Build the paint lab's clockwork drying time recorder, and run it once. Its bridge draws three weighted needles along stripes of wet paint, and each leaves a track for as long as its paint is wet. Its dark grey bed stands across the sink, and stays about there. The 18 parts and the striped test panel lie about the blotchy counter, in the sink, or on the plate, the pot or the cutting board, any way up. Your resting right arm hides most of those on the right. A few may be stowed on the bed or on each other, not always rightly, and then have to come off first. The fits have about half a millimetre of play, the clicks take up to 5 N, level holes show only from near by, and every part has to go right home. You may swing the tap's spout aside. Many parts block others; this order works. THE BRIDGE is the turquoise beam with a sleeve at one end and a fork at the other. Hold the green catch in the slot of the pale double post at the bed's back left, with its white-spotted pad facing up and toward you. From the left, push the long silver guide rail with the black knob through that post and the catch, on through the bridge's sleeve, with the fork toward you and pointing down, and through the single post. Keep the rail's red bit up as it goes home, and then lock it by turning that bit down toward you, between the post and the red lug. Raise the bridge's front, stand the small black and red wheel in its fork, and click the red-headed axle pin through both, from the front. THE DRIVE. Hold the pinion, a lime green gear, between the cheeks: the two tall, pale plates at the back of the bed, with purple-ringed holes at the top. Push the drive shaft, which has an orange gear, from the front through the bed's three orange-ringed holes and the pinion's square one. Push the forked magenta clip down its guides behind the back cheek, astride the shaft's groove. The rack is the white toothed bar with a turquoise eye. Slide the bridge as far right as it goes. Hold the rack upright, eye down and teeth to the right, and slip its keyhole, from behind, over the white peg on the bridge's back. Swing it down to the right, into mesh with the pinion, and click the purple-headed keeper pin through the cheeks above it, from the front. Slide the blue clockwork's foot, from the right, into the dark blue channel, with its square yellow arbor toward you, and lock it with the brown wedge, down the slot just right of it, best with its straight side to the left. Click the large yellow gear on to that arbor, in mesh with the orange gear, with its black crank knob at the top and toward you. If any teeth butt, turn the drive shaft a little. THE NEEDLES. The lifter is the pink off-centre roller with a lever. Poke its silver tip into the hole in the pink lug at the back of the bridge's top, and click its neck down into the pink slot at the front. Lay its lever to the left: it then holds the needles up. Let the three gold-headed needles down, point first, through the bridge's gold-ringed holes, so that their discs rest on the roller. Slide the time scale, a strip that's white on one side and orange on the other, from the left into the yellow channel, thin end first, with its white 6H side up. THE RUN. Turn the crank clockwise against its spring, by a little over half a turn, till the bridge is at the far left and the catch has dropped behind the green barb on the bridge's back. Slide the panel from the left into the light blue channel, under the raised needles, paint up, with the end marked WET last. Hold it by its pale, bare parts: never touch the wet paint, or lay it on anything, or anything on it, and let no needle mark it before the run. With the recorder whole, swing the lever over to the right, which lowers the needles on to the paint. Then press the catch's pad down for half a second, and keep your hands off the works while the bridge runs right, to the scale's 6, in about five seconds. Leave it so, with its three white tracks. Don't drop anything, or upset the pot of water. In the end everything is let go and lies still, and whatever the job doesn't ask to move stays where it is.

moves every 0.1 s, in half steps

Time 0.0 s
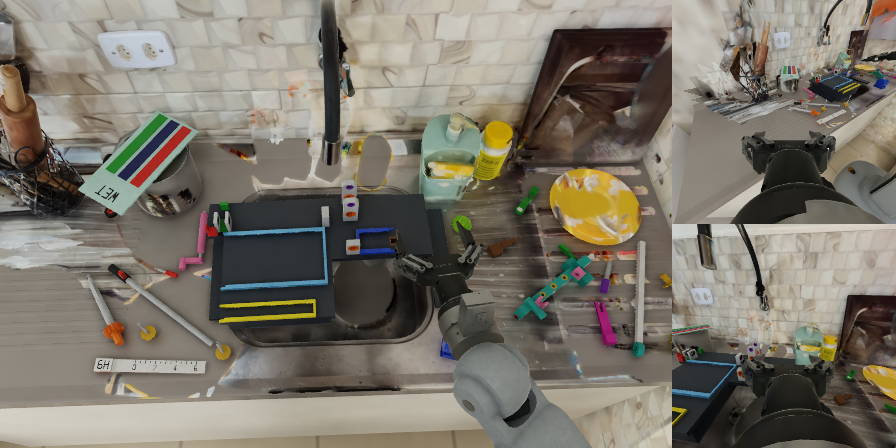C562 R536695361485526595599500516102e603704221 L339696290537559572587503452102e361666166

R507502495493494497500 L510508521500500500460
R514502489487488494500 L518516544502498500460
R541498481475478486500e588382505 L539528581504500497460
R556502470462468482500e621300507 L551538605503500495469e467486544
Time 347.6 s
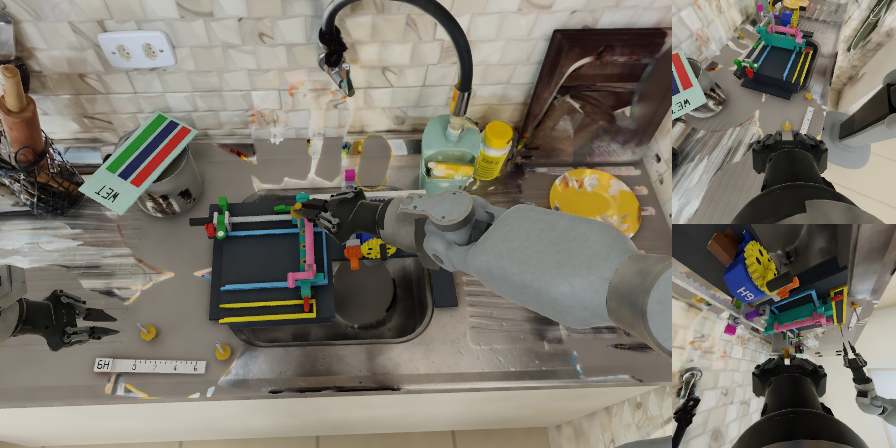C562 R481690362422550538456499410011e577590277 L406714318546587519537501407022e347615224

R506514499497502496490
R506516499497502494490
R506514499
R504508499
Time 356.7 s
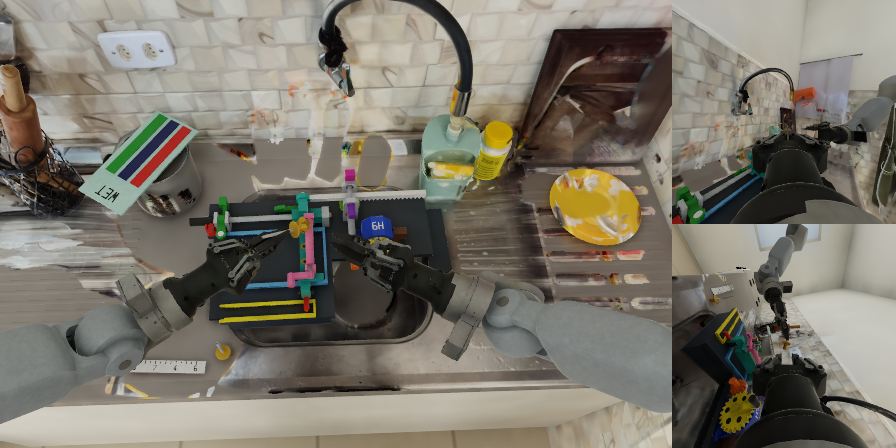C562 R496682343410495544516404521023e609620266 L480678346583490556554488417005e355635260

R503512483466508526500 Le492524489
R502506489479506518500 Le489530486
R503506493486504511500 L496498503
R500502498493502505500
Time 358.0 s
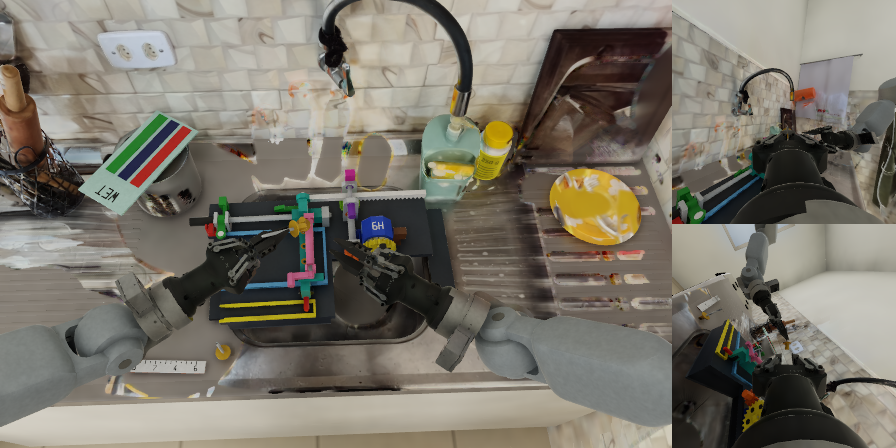C562 R495683342413491549528410534023e609622268 L480678346583490556555488417005e353638258

R461492519502496502500
R459494523502496502500
R461492521
R478496514
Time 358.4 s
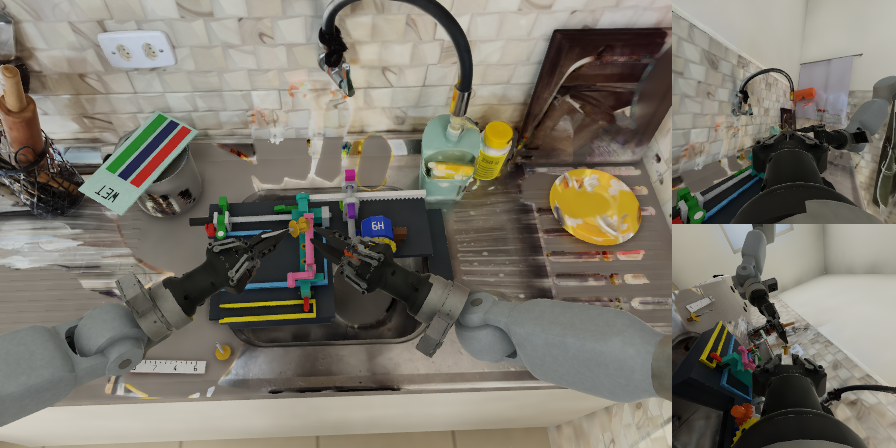C562 R487682346412489547529411534023e604622274 L480678346583490556555488417005e353638258

R482498511
R482500513
R479498510
R485500509
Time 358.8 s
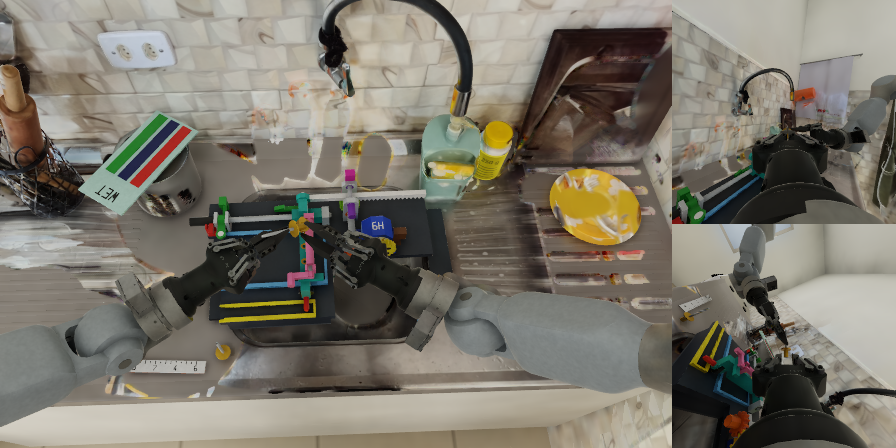C562 R484681348412489547529410534023e602622277 L480678346583490556555488417005e353638258

R489500508
R489500508
R487500508
R487500508
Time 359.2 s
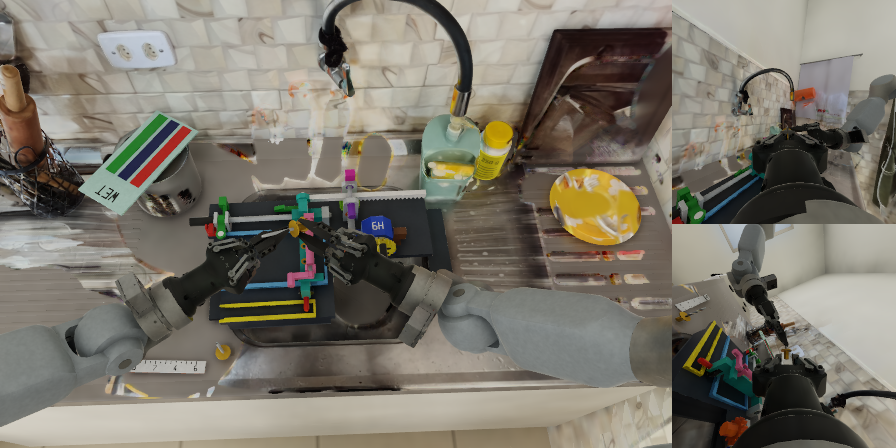C562 R481681349412489547529411534023e600622279 L480678346583490556555488417005e353638258

R493500505
hold
hold
hold
hold
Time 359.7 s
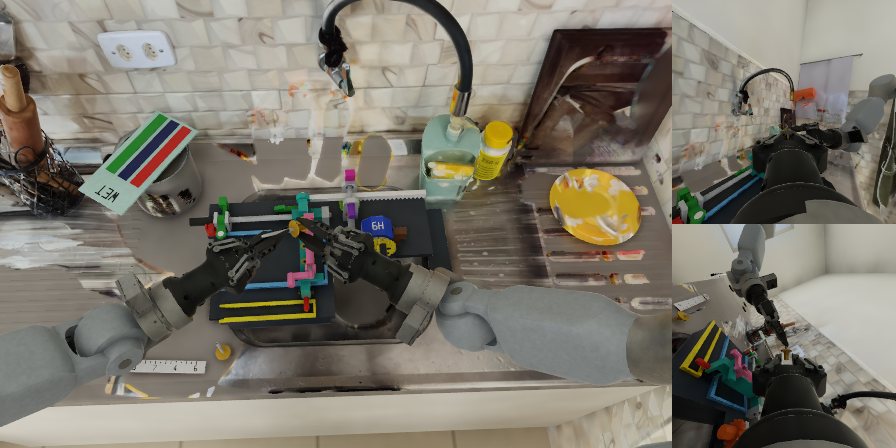C562 R481681349412489547529410534023e599622280 L480678346583490556555488417005e353638258

R500500502500498500477
R500500500500498500477
R500500500502500500487
R500498500502500500490
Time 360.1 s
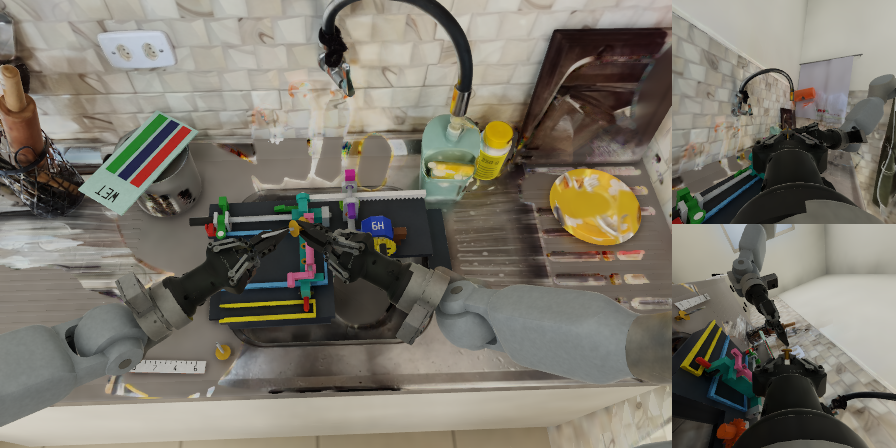C562 R481681350412489546528410534011e599622280 L480678346583490556554488417005e353638258

R500498500500500500490
R500498500500500500490
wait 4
L500502500500500500514
L500502500500500500509
L500500500500500500506
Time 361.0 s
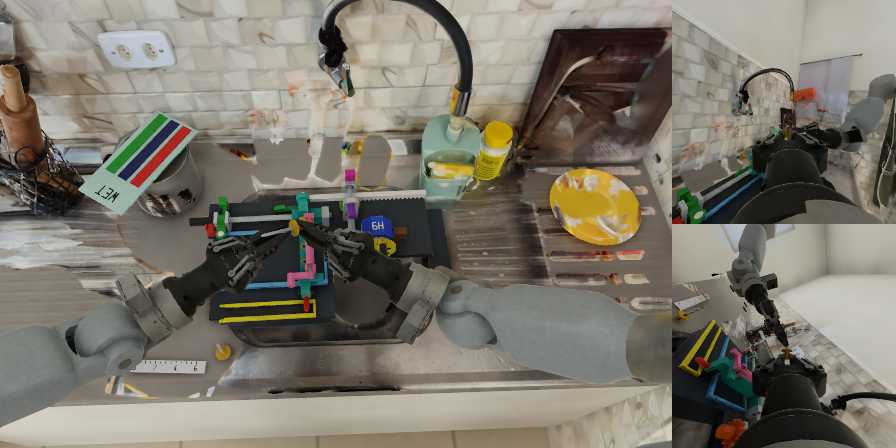C562 R480681350412490546528410533011e599622280 L480678346583490556555488417013e353638258

hold
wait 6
L491502494
L480502487
L458506471
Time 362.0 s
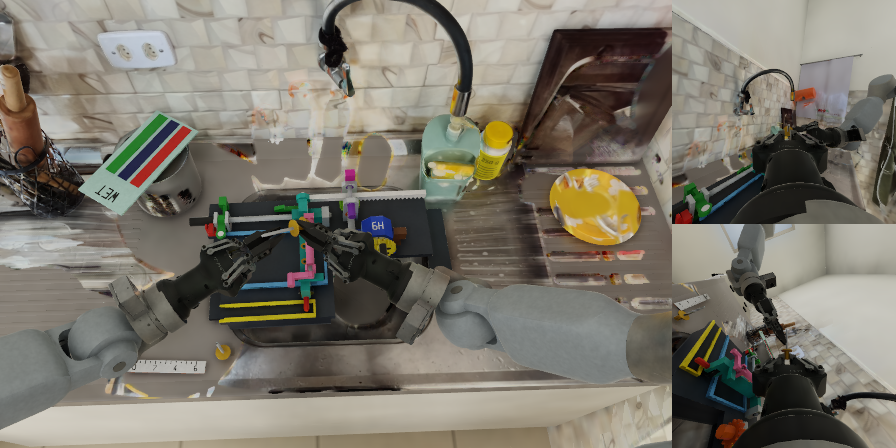C562 R480681350412489546528410533011e599622280 L477679344582490556555488417013e351639254

L444508457500502502500e463522417
R500500500504498497490 L438526450495508517500e460516397
R500498500509498494490 L440534448491512530500
R499494504520496484490 L442542449490520544500
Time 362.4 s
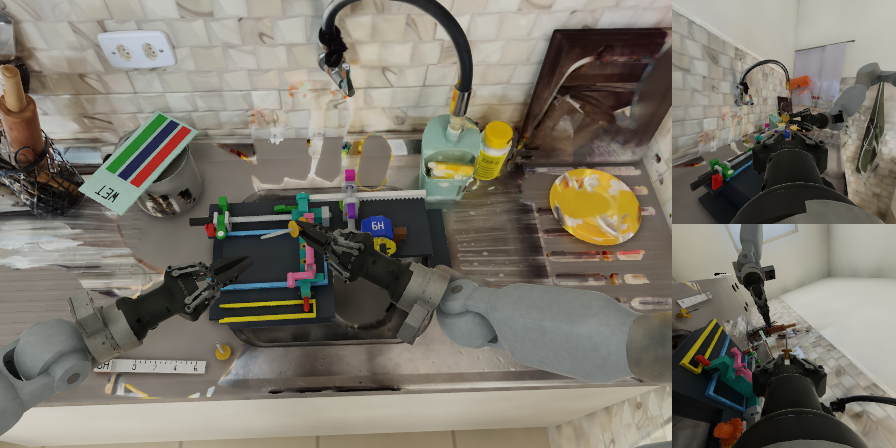C562 R480681349411490545525408530011e599621279 L464686333587508549549493413013e345641236

R497488505528492477490 L446558449488526557500
R497482505539488469490 L443556455488526561500
R497482505546486463490 L443554455488526561500
R495482509550486461490 L445556455486526561500
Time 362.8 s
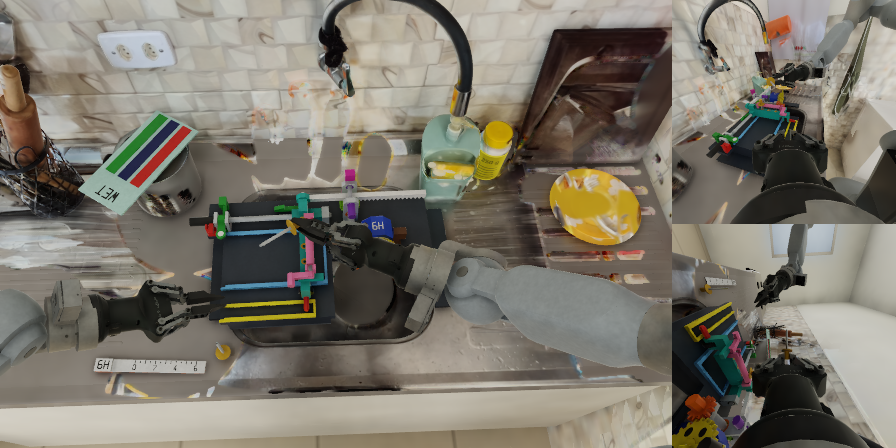C562 R479678349406500535501400503011e598614278 L452700322581551528532502405013e343639228

R495484509552486458490 L445558455486526561500
R495490509552486458490 L450552456488526557500
R495494509552486458490 L452552458487526555500
R495500507550486459490 L466538469491518540500
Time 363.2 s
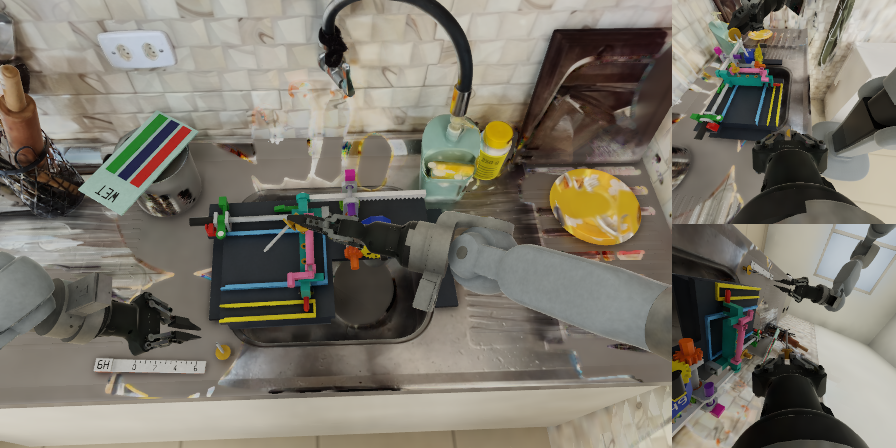C562 R479678350405517528474410465011e593604276 L442712313557582509513502401013e345633236

R495502507550486459490 L480524481494510523500
R495506507552486458490 L492512487496506511500
R495506507552486458490 L499502494
R494506503550484459490
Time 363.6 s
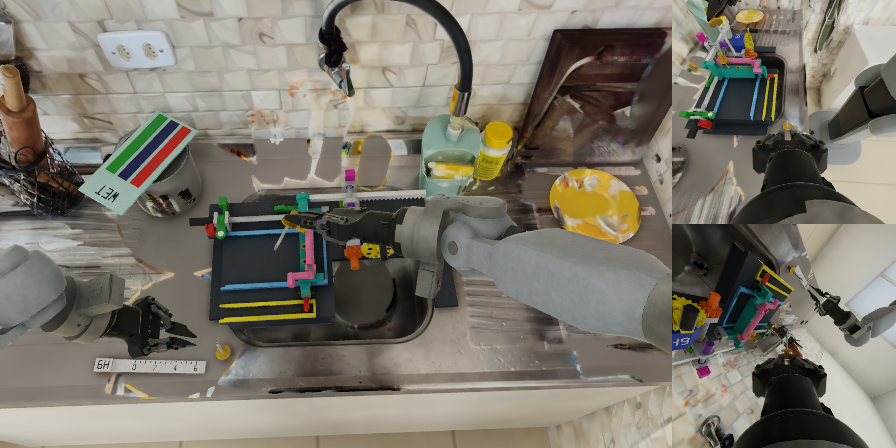C562 R478680352410534528456440433011e586594274 L440714311551586505509501400013e347630240

R492506503550484459490 Le502484502
R493508505550486459490 Le504480501
R494508501550484459490
R498516500544486464490
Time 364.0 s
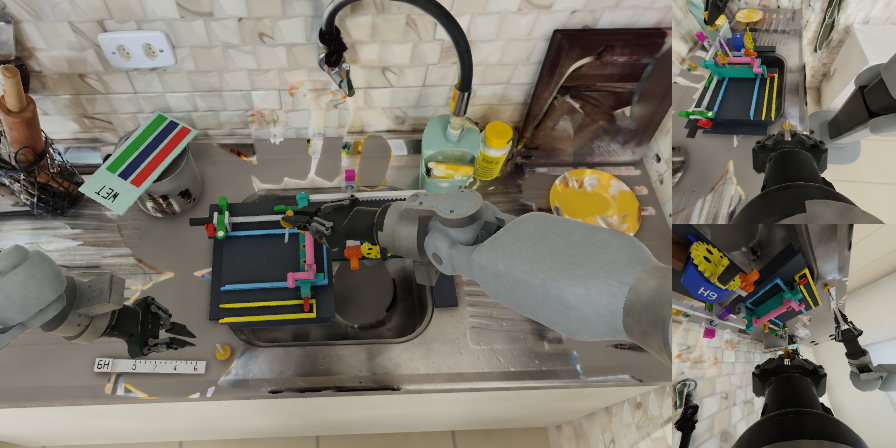C562 R477682353419548534453482414011e575584272 L440714311550586505509501400013e347628240

R500524502539488469490
R506542499521494480490e463490511
R510548498505498493490
R510536498
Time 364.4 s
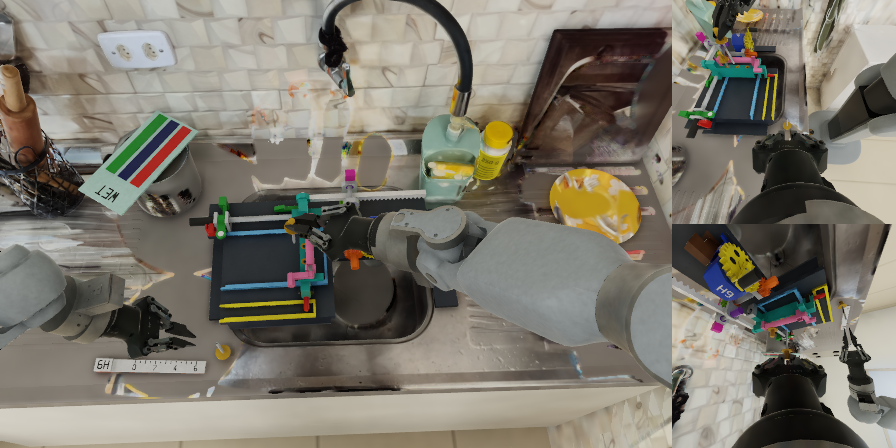C562 R479689353423552538455498411011e569581273 L440714311550586505509501400013e347628240

R506516499 Le502486500
Le502488500
hold
hold
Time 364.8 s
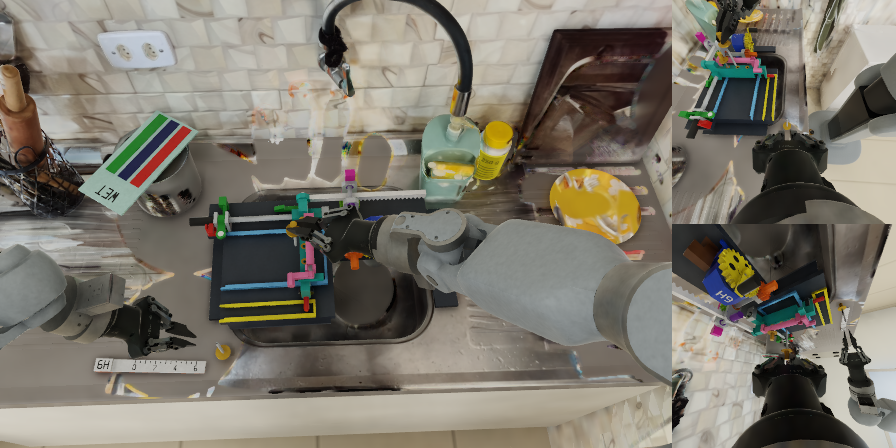C562 R479690353423552537455498411011e569582274 L440714311550586505509501400013e347627240

hold
hold
hold
hold
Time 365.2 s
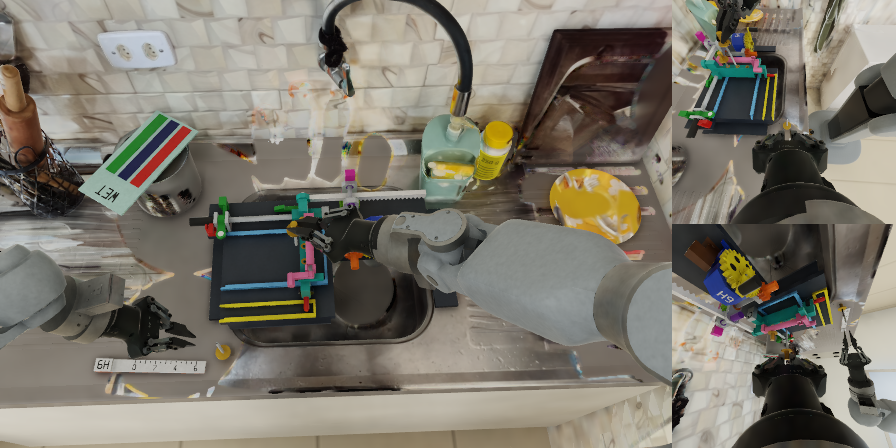C562 R479690353423552538455498411011e569582274 L440714311550586505509501400013e347627240

hold
hold
R503504504
R507508505
R509512505
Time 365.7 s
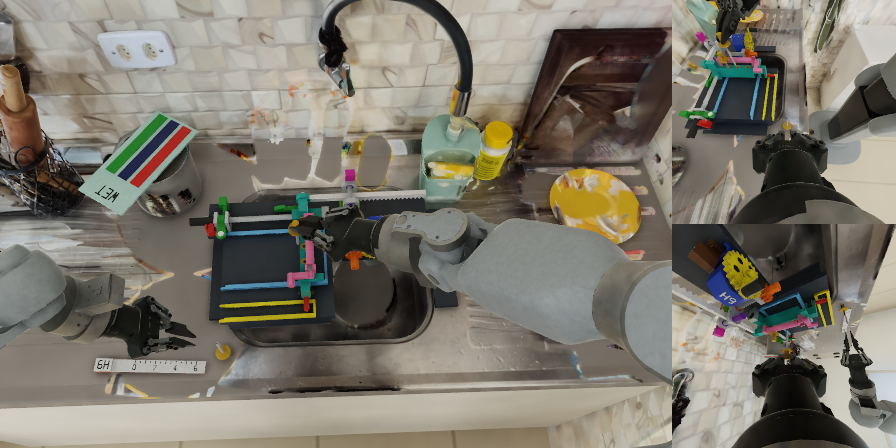C562 R480691354423552538455499411011e570583274 L440714311550586505509501400013e347627240

R509512503
R509510503e523514502
R509510503e525516502
R507506505498502500490
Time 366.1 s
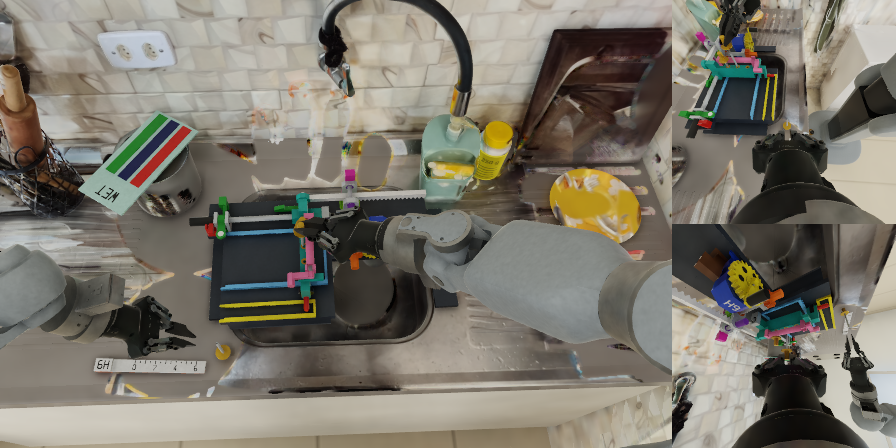C562 R482693355424553538455499411011e572585275 L440714311550586505509501400013e347627240

R503504504
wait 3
R498498498
R497498496
hold
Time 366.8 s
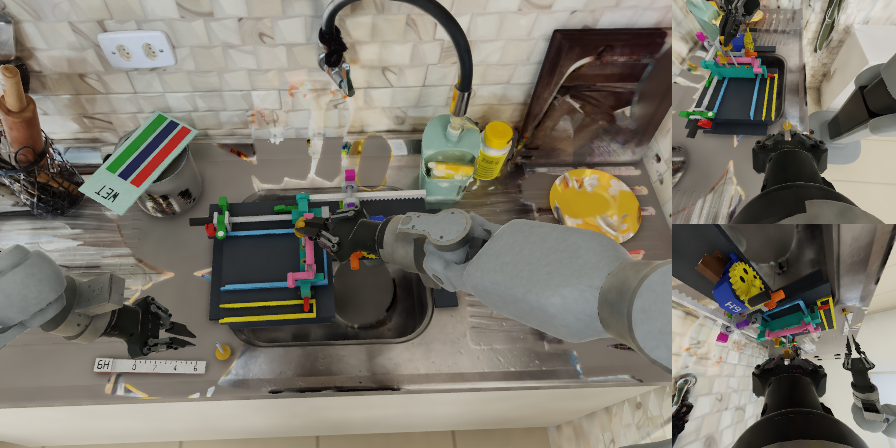C562 R482693355424553538455499411011e572585276 L440714311550586505509501400013e347627240

hold
hold
hold
hold
R502500500
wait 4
R500502500
R500506500
R500508500
R500510500
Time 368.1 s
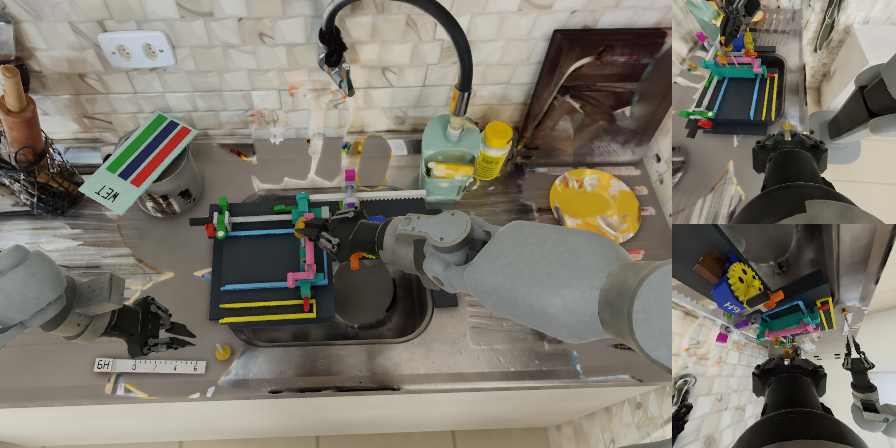C562 R482694355424553538455499411011e573585276 L440714311550586505509501400013e347627240

R500512500e513514506
R500512500e517516507
R500512500
R498514500
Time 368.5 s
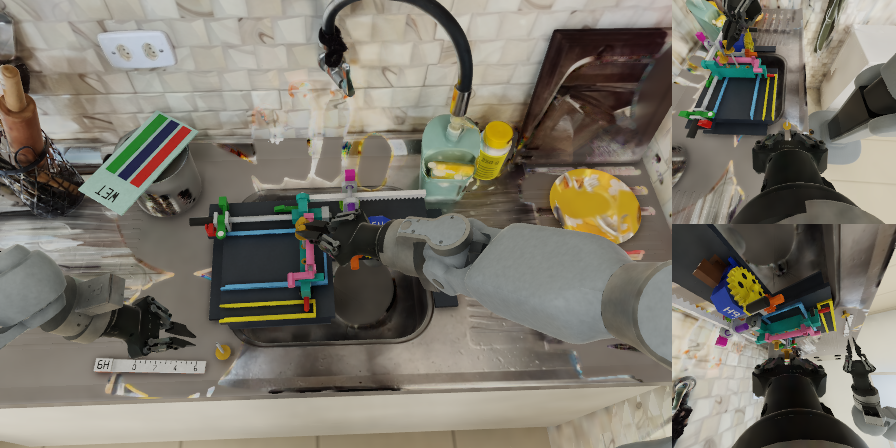C562 R482696355424553538455499411011e574588277 L440714311550586505509501400013e347627240

R498512500
R498512500
R498516500
R498514500e514516508
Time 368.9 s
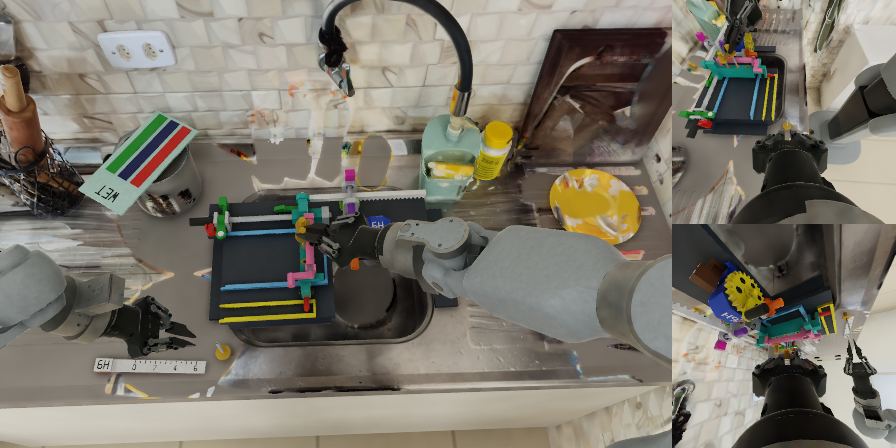C562 R482698355424553538455499411011e575589278 L440714311550586505509501400013e347627240

R498514500e516518507
R498512500
R500512500
R498512500
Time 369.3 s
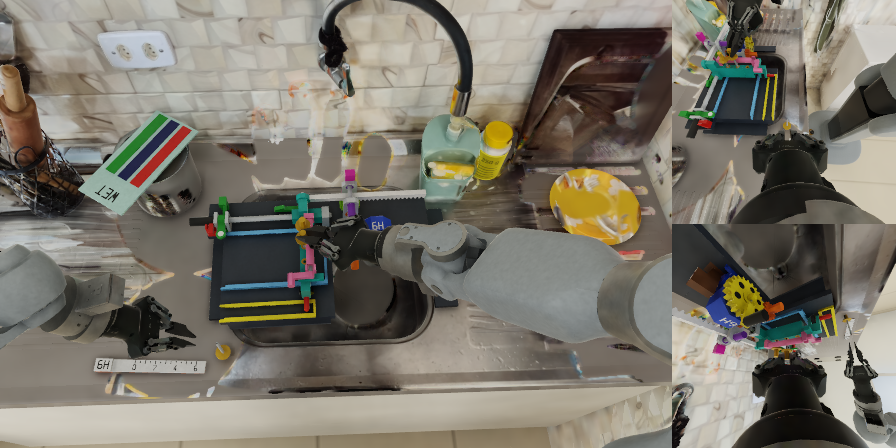C562 R482700355424553538455499411011e576591279 L440714311550586505509501400013e347627240

R498516500
R498512500
R498504500e509510503
R498502500e508508501
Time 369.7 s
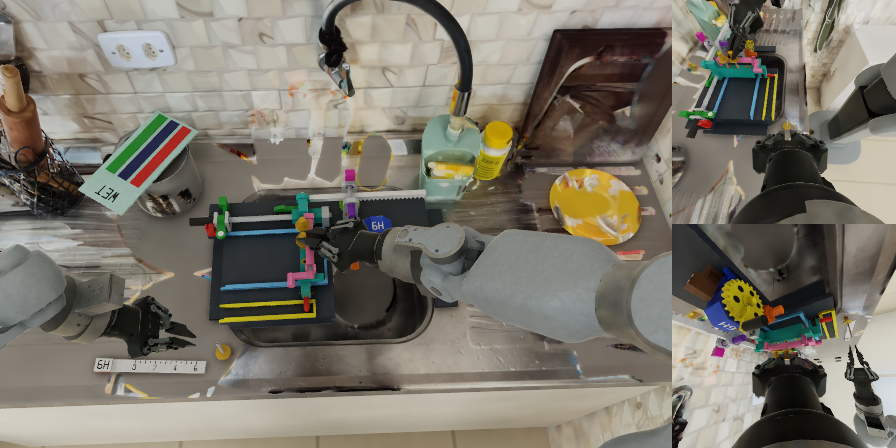C562 R482702355424553538455499411011e577593280 L440714311550586505509501400013e347627240

hold
hold
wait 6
R500500500500500500518
R500500500500500500518
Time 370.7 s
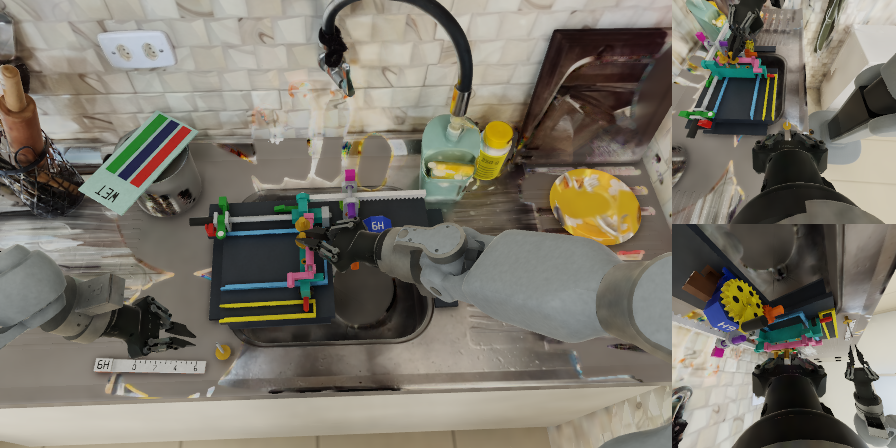C562 R482702355424553538455498411018e577593280 L440714311550586505509501400013e347627240

R500500500500500500514
hold
hold
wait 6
R508496497 L508512501500500500508
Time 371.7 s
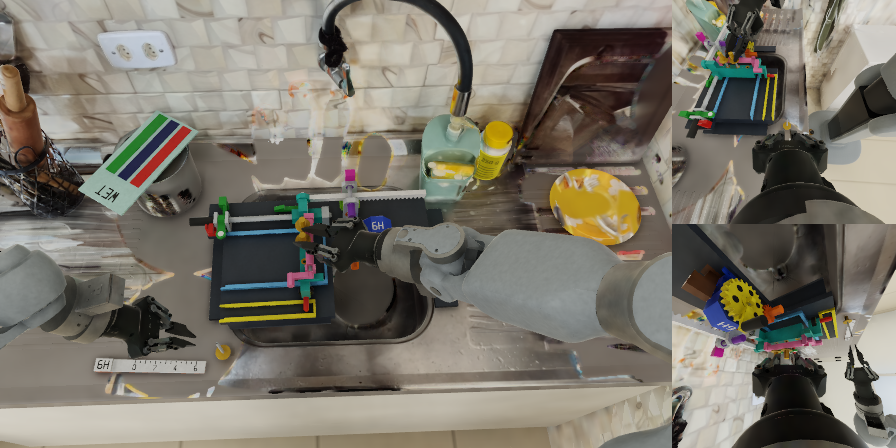C562 R482702355424553538455499411027e578593280 L440714311550586505509501400014e348627241

R515492493 L516524501500500500508
R526484487 L524538498500502500506
R528480485 L528540497
R526482487 L525536494498502502500e516484534
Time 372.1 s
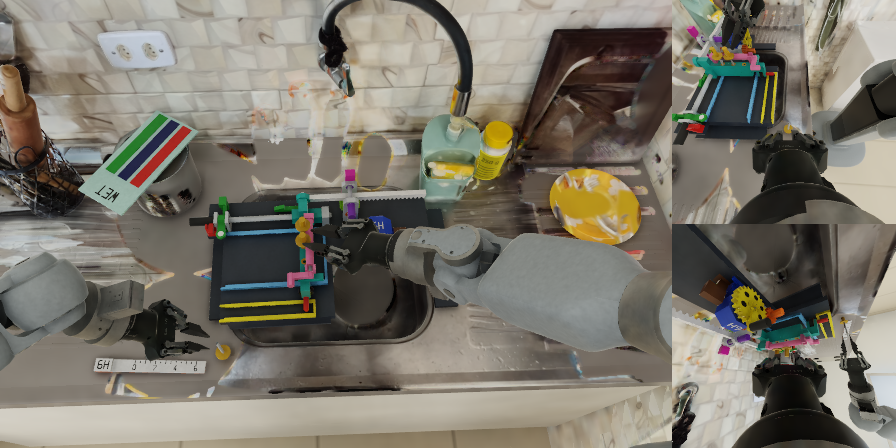C562 R487699353424553538455499411027e581591276 L445721312550586506509502400020e349626245

R517488491e523500482 L515522495e514482524
R511492492e520502486 L510518496
R505490495 L510518498
R505490495 L510520496
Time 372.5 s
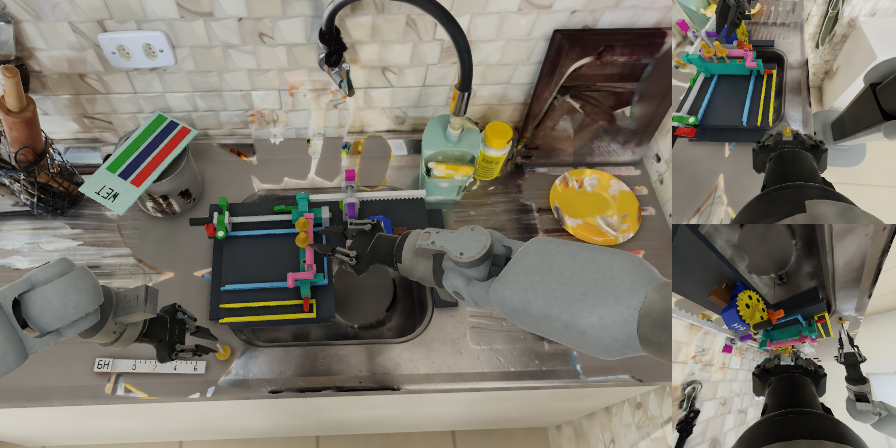C562 R489698352424553538455499411027e584591274 L447725312550587505508502400020e351624249

R507494495 L508516497
R505496495 L506512499
R504498497 L506510499e510486512
L506512501e511484514
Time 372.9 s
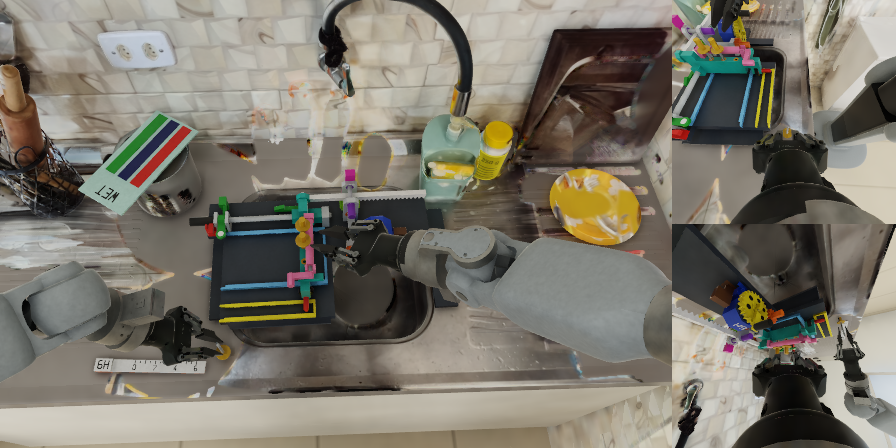C562 R490697351424553538455499411027e585591273 L449727311550587505508501400020e353623252

L504512501
L504510499
L502506498
hold
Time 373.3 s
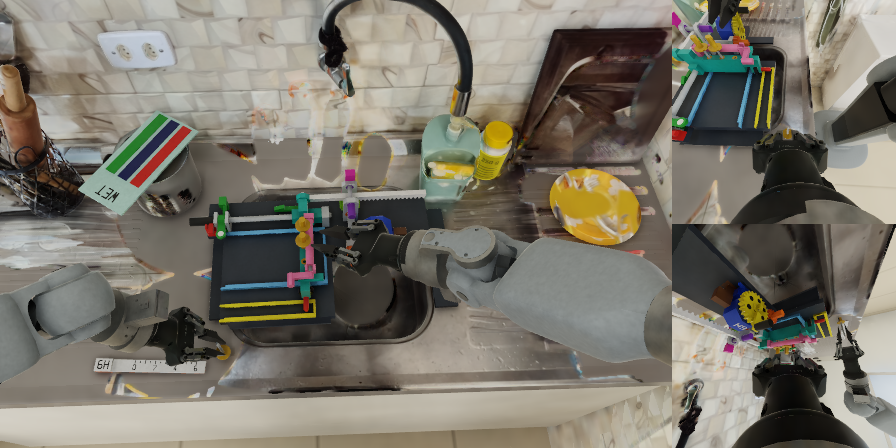C562 R490697351424553538455499411027e585591272 L449729312550587505508501400020e353622253

hold
hold
L500500498500502498480
L500500500500502498480
L496502501500500500488
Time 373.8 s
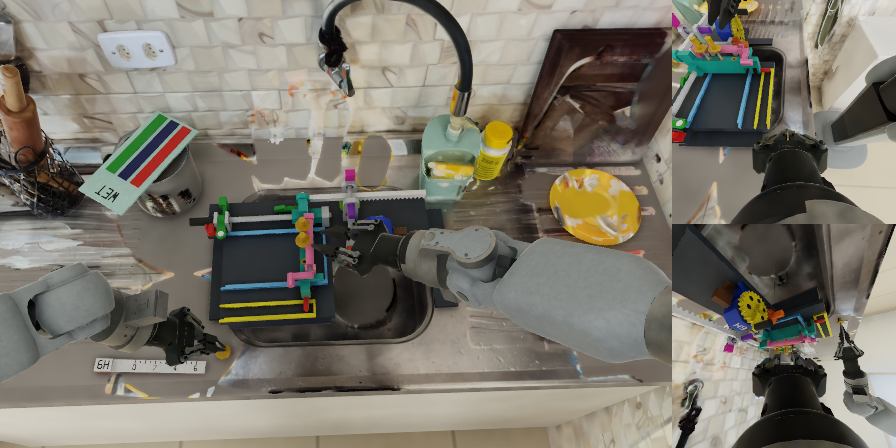C562 R490697351424553538455499411027e585591272 L449729311550586505507501400005e353622253

hold
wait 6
R505492491490504510496 L500488500
R509482484477508520500 L500474500
R513476483463514531500 L510444498501496494496
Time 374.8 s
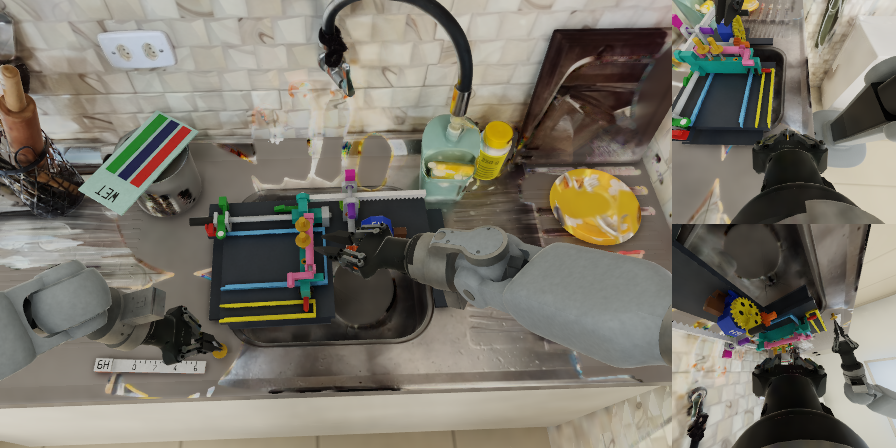C562 R491695348420550534452482414024e590593270 L448726311550586505508501400005e352623250

R514472485454516539500 L519422495503494485496
R512478490453516543500 L540416485510488466496
R511484494453518543500 L557420476512480451496e453566393
R509488494450518541500 L566422482512476443496e464574399
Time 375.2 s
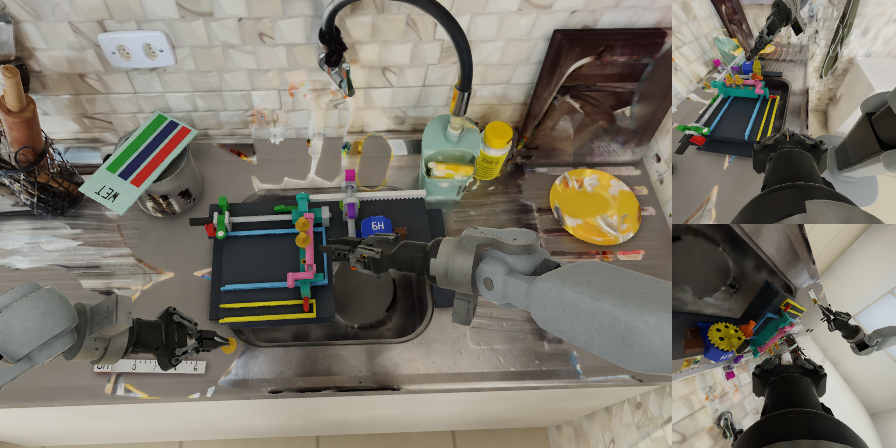C562 R493691344411535529455440434024e600602268 L456710310569570518521504402005e345630235

R509488494450516541500 L569422498514476441496
R508490497452516541500 L563424525514476441496
R508492497452518541500 L559426545512476443496
R507492495450516541500 L551434568511476447496
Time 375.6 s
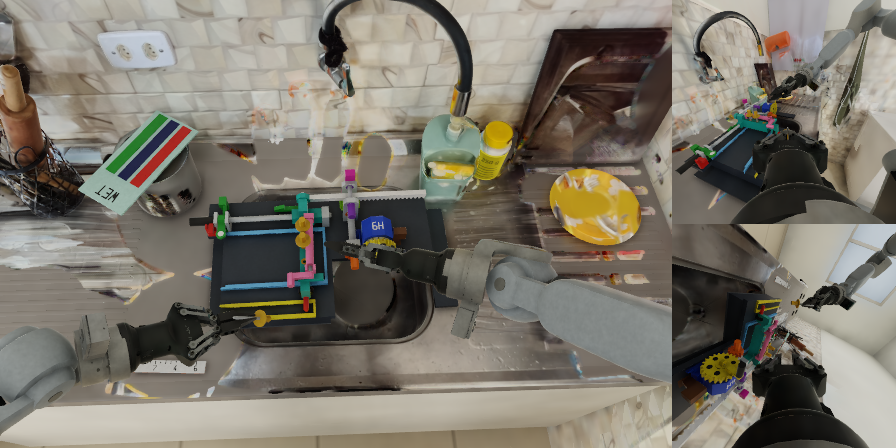C562 R494688343406518531472410467024e606611267 L469693317587532538540500408005e344638229

R505494493449516544500 L546442579510480452496
R505494495451516543500 L539450595511482457496
R503496491450514541500 L532452604510482462496
R503494491450514539500 L526458591509484468496
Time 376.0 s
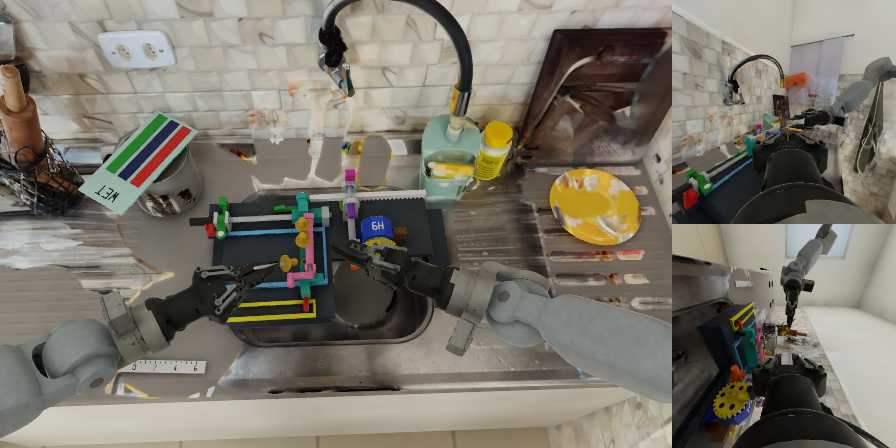C562 R495685342408501538501400505024e609619266 L477683336586502551551492414005e349634249

R503494491452516539500 L522464577507486472496
R503496491459514534500 L515476552505492481496
R500498490466510528500 L510484533504496489496e507534519
R499498494479506520500 L503488518503496493496e496534499
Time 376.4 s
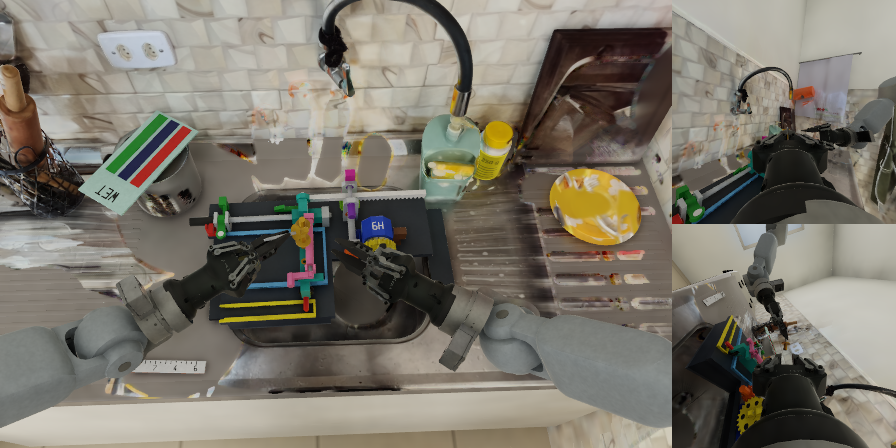C562 R496684341413492548525408530024e611623265 L481679345583491556555488417005e353638258

R497500494488502512500e497502505 L499492508
R498500498493502505500e497496505 L498492502
R498502498 L500492502
L500492502
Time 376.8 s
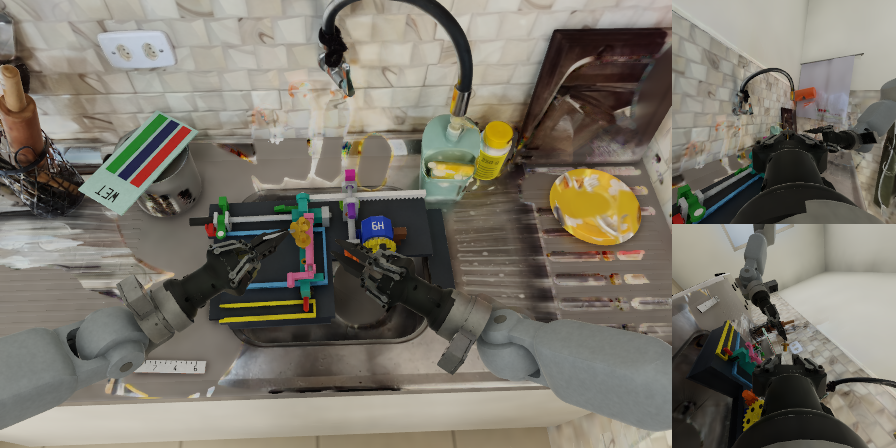C562 R496683341414491549529410534024e611623265 L480679346582490556555488418005e353639258

L500492502
L500496500
L500496500
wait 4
R487500508500498500500
R474500515502496502500
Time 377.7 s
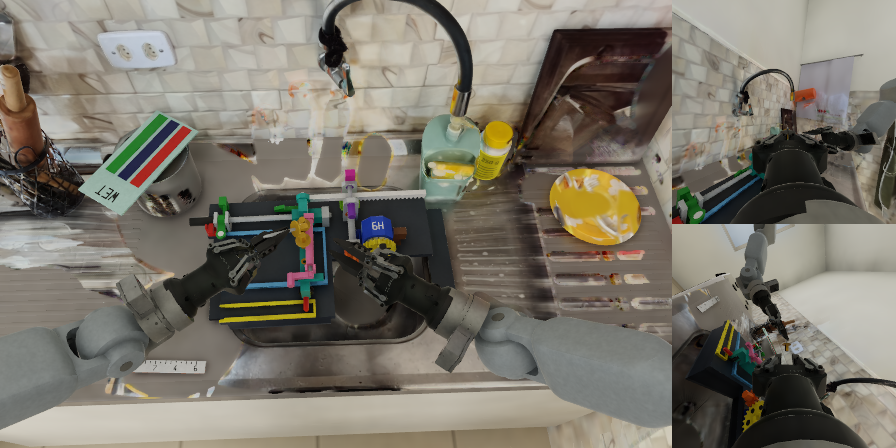C562 R494683342413491549529410534024e610623267 L480678346582490556555488417005e353639258

R461496523502496502500
R460498525500496502500
R463494521502496502500
R478498514
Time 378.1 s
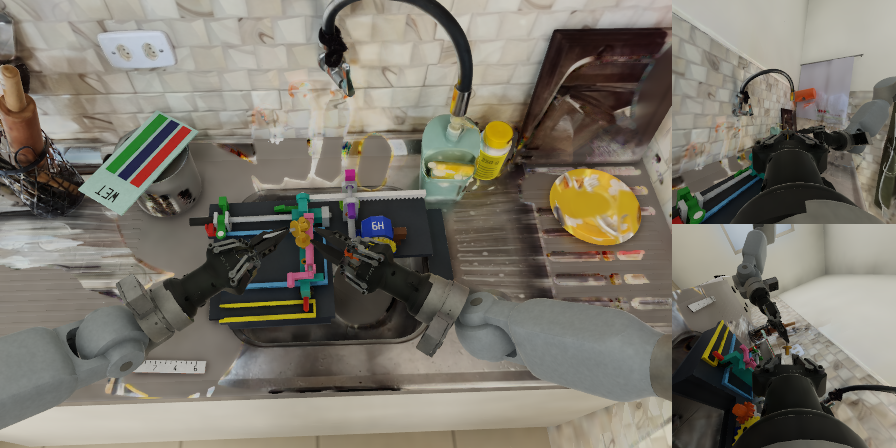C562 R487683346412490546529410534024e604623275 L480678346582490556555488417005e353639258

R482498511
R482498511
R482496511
R486496511
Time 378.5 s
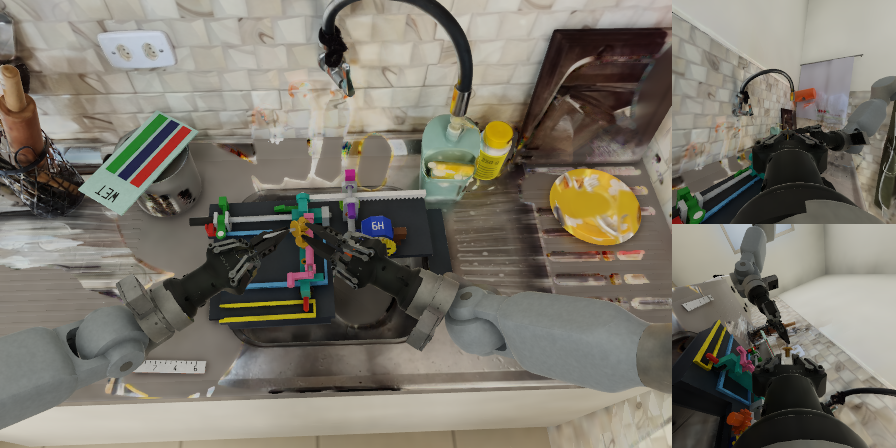C562 R484682348412489546529410534024e602623278 L480678346582490556555488417005e353639258

R489498508
R489498506
R487498508
R485496509
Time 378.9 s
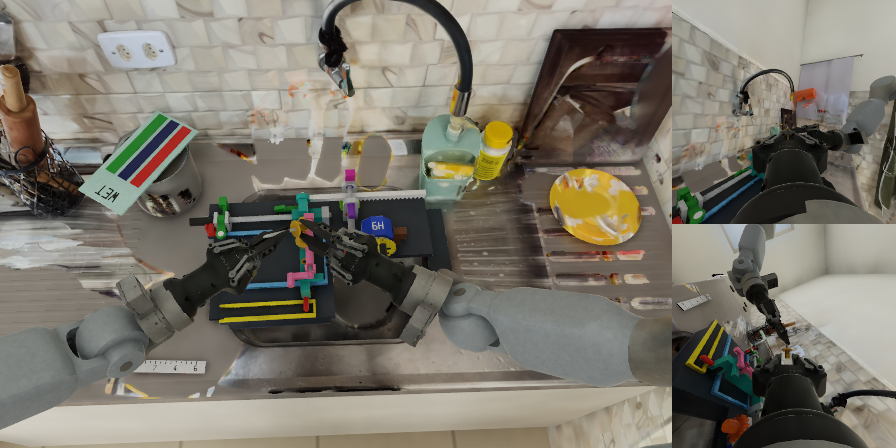C562 R481682349412489546529410534024e600623279 L480678346582490556555488417005e353639258

R491498506
hold
hold
hold
hold
